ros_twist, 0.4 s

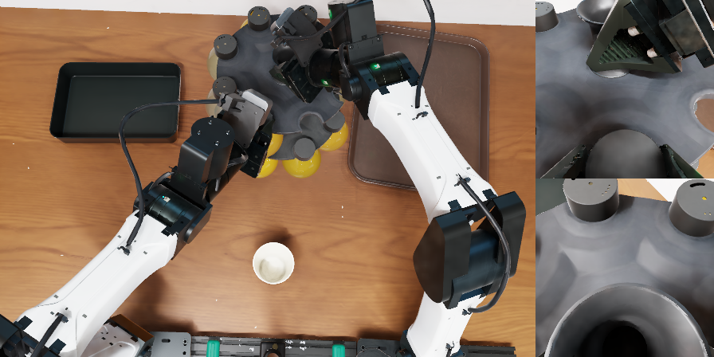R 481 3 231, 45 62 -65, 82 -57 3, 39. L 372 40 239, 80 -44 -41, -48 -88 -1, 41. Camera 37 26 905, 33 0 -94, 3 -100 2

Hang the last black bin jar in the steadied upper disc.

right_twist: {linear: {x: 0.000, y: 0.000, z: 0.000}, angular: {x: 0.00, y: 0.00, z: 0.00}}
right_gripper: {position: 0.033}
left_twist: {linear: {x: 0.001, y: 0.000, z: 0.000}, angular: {x: 0.00, y: 0.00, z: -0.01}}
left_gripper: {position: 0.038}
